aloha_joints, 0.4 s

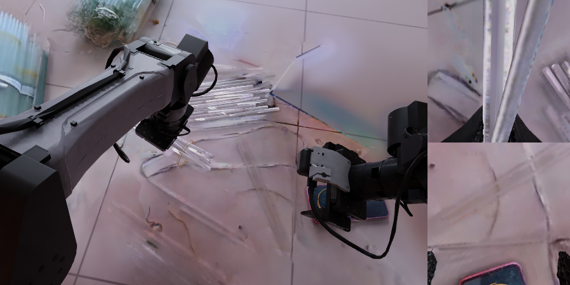R joints -17 85 53 -57 -31 -93, 254 -205 81, 15 48 -86, 97 -26 2, 93. L joints -26 121 95 -63 -15 -85, 384 81 57, 12 22 -97, 86 -52 -1, 14. Camera 122 -7 581, 42 -3 -91, -3 -100 2
[-0.453, 2.110, 1.658, -1.106, -0.256, -1.487, 0.15, -0.293, 1.490, 0.921, -0.996, -0.535, -1.615, 0.99]

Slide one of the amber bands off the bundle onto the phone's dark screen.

[-0.453, 2.110, 1.658, -1.106, -0.255, -1.487, 0.13, -0.170, 1.437, 0.680, -0.522, -0.864, -1.243, 0.99]
